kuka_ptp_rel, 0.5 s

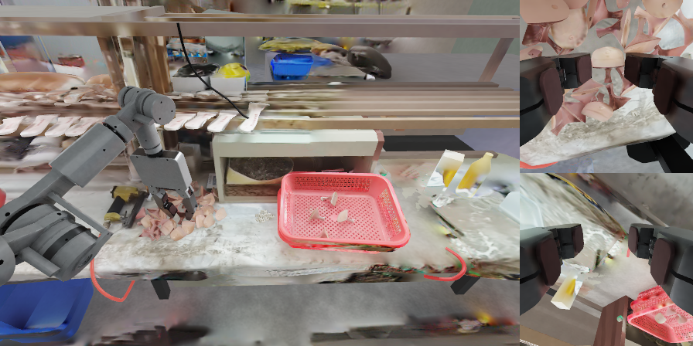R joints 155 -28 81 94 67 -127 -25, 420 -773 220, 37 -2 -93, -50 84 -21, 74. L joints -151 -94 125 -56 -30 104 -21, 687 285 38, 10 -6 -99, -24 -97 3, 45. Torso joints 169. Base. Camera 56 3 701, 80 0 -60, 0 -100 1

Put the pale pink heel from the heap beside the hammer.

R: GRIP(73.4)
L: PTP_REL {A1 2.46, A2 2.07, A3 -1.54, A4 -19.02, A5 2.09, A6 11.81, A7 -11.34}
L: GRIP(45.0)
SET_base({forward 0.0, left 0.0, turn_left -0.08})
